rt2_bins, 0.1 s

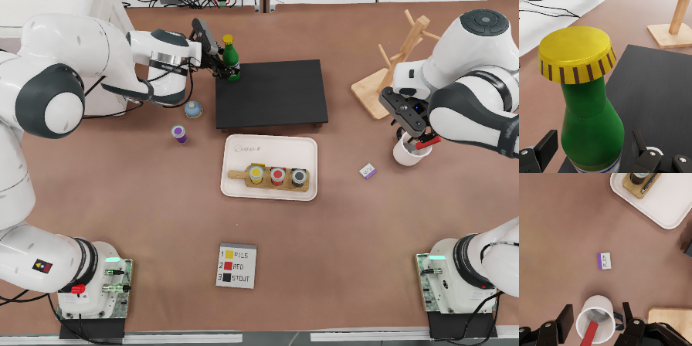R 307 -335 262, 0 0 -100, 83 56 0, 58. L 643 122 121, 31 -72 -62, -92 -39 0, 80. Camera -96 26 1037, 35 1 -94, -1 -100 -2

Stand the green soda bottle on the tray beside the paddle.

0 128 128 128 128 128 128 87 128 128 128 128 128 128 21
